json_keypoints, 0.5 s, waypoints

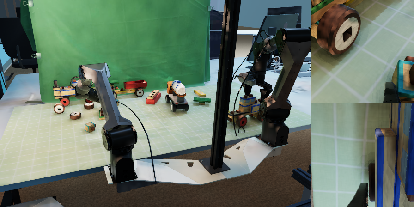R 174 -354 111, 0 -1 -100, 99 11 0, 83. L 559 230 30, 53 -69 -50, -80 -60 -1, 33. Camera -689 424 499, 88 -31 -36, -33 -94 0
{"right": {"points": [173.5, -353.3, 231.2, 122.5, -360.0, 111.2, 225.2, -348.7, 111.3]}, "left": {"points": [495.7, 312.3, 89.4, 537.8, 213.7, 29.4, 579.7, 245.4, 29.8]}}

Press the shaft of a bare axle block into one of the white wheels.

{"right": {"points": [173.6, -353.1, 231.1, 122.5, -359.9, 111.1, 225.2, -348.4, 111.2]}, "left": {"points": [495.1, 314.6, 91.2, 542.0, 219.9, 31.1, 573.0, 243.0, 31.4]}}
